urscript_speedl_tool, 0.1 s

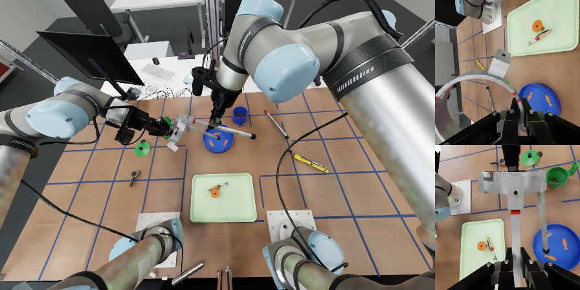R -45 387 256, -37 91 -16, 3 19 98, 13. L -214 450 255, 70 71 -9, -71 70 2, 8. Camera 813, -5 91 41, 100 5 0

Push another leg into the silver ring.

speedl(in_tool([0.009, 0.002, -0.001, 0.00, 0.00, 0.00]), a=5) # right
rq_move(255) # right
speedl(in_tool([0.000, 0.000, 0.000, 0.00, 0.00, 0.00]), a=5) # left
rq_move(255) # left
